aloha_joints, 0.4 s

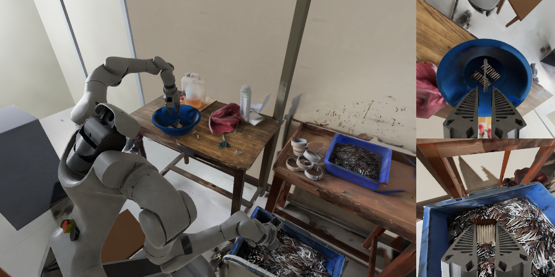R joints -57 17 21 -111 -37 -59 30, 494 -349 -170, 59 -10 -80, -18 -98 -1, 54. L joints -76 53 149 -61 8 -40 -52, 606 553 164, 24 25 -94, -71 71 0, 37. Camera -147 -498 850, 59 57 -58, 70 -72 0
[-1.330, 0.923, 2.609, -1.061, 0.141, -0.697, -0.900, 0.31, -0.994, 0.292, 0.359, -1.945, -0.639, -1.023, 0.523, 0.45]

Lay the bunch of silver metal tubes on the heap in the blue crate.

[-1.330, 0.923, 2.609, -1.061, 0.141, -0.697, -0.900, 0.32, -1.013, 0.260, 0.356, -1.918, -0.583, -1.010, 0.481, 0.11]
